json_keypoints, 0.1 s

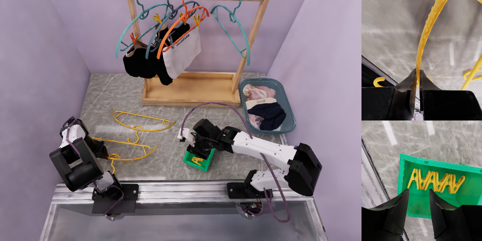R 157 -68 109, 18 48 -86, 96 -27 5, 35. L 162 375 47, 0 -4 -100, 95 -30 2, 5. Camera -192 22 954, 52 -2 -85, -2 -100 1
{"right": {"points": [135.6, -126.0, 211.6, 130.0, -60.9, 107.2, 183.4, -75.6, 109.9]}, "left": {"points": [162.1, 380.8, 166.8, 174.2, 371.8, 47.2, 150.5, 379.2, 46.8]}}

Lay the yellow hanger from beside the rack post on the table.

{"right": {"points": [130.4, -120.5, 218.2, 123.8, -56.4, 113.3, 175.0, -77.7, 111.7]}, "left": {"points": [162.7, 385.9, 140.3, 171.4, 382.1, 20.2, 152.5, 388.8, 20.3]}}
